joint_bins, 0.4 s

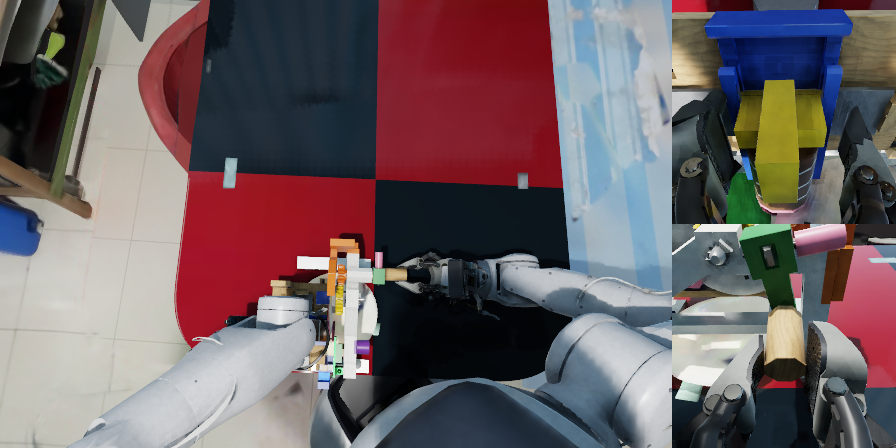R joints 50 38 -98 -106 -74 -17 -44, 245 -192 113, 67 74 0, 74 -67 1, 26. L joints -29 -85 46 -107 -155 26 33, 299 40 95, 1 1 -100, 75 -66 0, 69. Camera 253 -33 994, 17 -14 -97, -64 -77 0

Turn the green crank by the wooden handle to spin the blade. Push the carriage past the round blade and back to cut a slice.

127 130 126 127 126 130 128 0 128 128 128 128 128 128 128 144
